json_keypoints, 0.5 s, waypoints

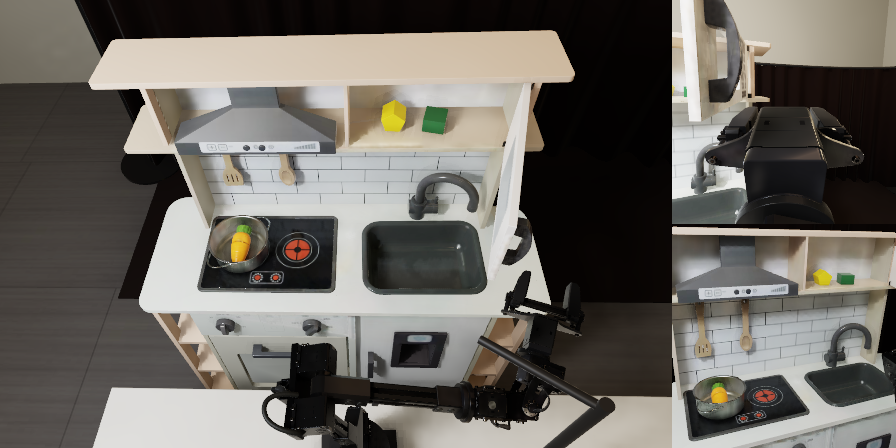R 132 -258 257, 89 -36 28, -37 -93 2, 49. Camera -199 8 831, 62 2 -79, -1 -100 -4
{"arm": {"points": [24.8, -215.7, 223.4, 144.8, -226.3, 256.5, 118.8, -290.5, 257.6]}}

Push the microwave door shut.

{"arm": {"points": [29.6, -221.6, 255.9, 150.4, -229.0, 287.3, 125.6, -294.4, 289.2]}}
